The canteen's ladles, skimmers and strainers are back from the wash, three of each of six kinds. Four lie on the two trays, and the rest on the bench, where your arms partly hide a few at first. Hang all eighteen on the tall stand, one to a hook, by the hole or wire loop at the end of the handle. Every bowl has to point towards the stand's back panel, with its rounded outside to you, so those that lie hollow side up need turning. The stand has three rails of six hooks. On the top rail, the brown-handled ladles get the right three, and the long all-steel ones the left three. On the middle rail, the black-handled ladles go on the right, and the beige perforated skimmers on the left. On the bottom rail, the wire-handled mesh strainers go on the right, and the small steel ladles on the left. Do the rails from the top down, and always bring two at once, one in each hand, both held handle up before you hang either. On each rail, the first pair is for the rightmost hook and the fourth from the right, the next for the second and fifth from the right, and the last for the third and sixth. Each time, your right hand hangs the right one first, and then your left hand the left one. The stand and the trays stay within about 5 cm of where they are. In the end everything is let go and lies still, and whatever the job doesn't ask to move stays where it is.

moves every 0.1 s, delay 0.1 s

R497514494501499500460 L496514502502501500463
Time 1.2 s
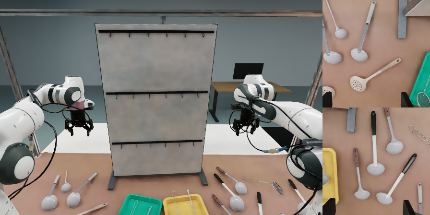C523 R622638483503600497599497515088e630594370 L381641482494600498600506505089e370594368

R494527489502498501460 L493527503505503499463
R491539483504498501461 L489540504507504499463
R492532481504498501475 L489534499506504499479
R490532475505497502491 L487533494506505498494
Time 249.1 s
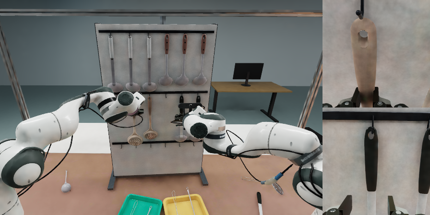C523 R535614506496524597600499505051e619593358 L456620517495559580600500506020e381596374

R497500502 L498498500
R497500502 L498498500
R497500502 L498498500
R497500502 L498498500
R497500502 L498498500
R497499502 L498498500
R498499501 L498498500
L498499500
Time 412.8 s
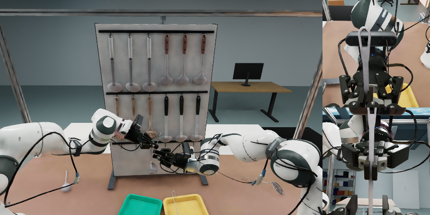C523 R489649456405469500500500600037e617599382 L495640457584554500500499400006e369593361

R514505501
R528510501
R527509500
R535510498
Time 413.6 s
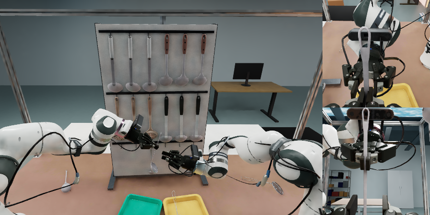C523 R503654459405469505505502600037e620597378 L495640456584554499500499400006e369593361

R523502494488504485505 L481540507491486517494
R518498497485507482500 L477548510490484521494
R511493497484508480500 L475550511491482522494
R508491498483510481500 L474549512491482521494
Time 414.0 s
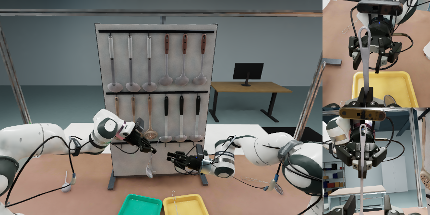C523 R509655460402484514512513598042e621594366 L490651457574567503513490401006e370593361

R505491497483510481500 L474548514492481521494
R504492498483511482500 L474548514492481521494
R504494499483511482500 L473546516494480521494
R503496500483510482500 L473545516495479520494
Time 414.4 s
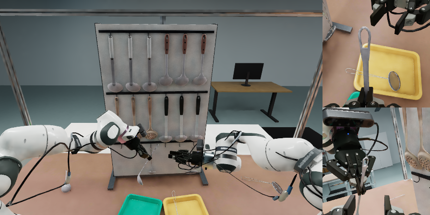C523 R511653461404506527528526592042e622593351 L483664459558581507532485407006e372593361

R502498502483509482500 L472542517497479519494
R501497505483509482500 L471540518498478519494
R500500507483510482500 L470537519500477518494
R499501509484510483500 L470535520502477517494
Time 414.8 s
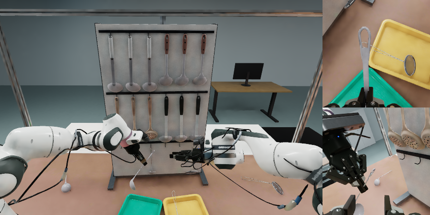C523 R514655461411529534543536583042e622593343 L475675463539591513553489416006e374593363

R498504509484511483500 L471533521504477516494
R498507509485511483500 L471531521506476515494
R498510509485511483500 L472529522508476514494
R497513510485511484500 L472527522509476512494
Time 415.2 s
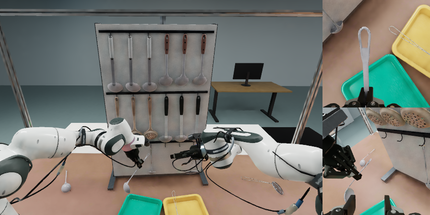C523 R516659461422551537559539571042e621594342 L466684468520595523572502431006e376594365

R498517512485511484500 L474525523511477511494
R499520515485511484500 L474523524513477510494
R498524516484511484500 L476521524515478508494
R496527515483511485500 L479519524516479506494
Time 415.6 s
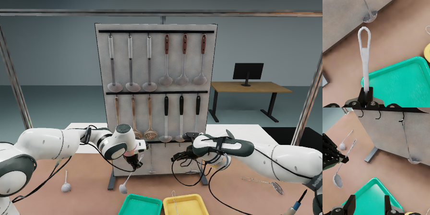C523 R519666462439570537575536556042e618594342 L458690473502593536586517452006e378594367

R495530515482510485500 L481518524518480504494
R494532515482510486500 L483516524519481503494
R494534516482510486500 L487515524521483500494
R493535516482510486500 L490514523521484498494
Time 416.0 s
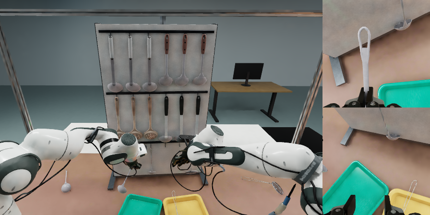C523 R521678463458585530587529540042e615594350 L452694480489585551593527475006e380595369

R493536516482509487500 L494513522522486495494
R491536516482510488500 L496512522523488493494
R491538517482510488500 L500511520523490491494
R491540517481510489500 L504512518522492489494
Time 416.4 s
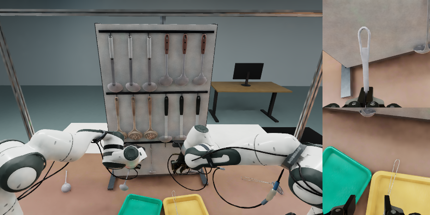C523 R524691464478595520595517525042e617595367 L449697487483572567597526496006e382595372

R488529516485507493500 L505509512515496491494
R488532516487507494500 L508509510513498490494
R491536516488507492500 L509508510513500489494
R494537514489507491500 L510507509514501489494
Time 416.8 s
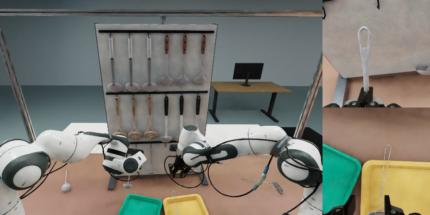C523 R524701465487599507598511516042e619600385 L451699490485562577599516506006e384596375

R493541513490507491500 L509509519513501489494
R493543515492506492500 L508510527511501490494
R494542515494506493500 L507509533509502490494
R494532515496504495500 L507508528506502493494
